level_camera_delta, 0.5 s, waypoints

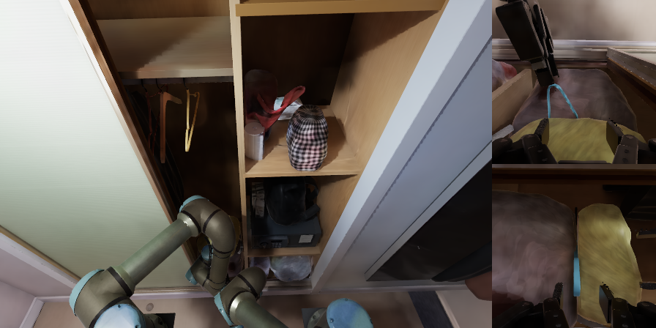R -163 1551 544, -27 0 96, 0 -100 0, 43. L -210 1459 581, -1 96 26, -100 0 -2, 66. Camera 1962, -2 73 69, 100 2 0

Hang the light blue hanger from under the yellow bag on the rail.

R495503531499501500501 L499515515501500500504
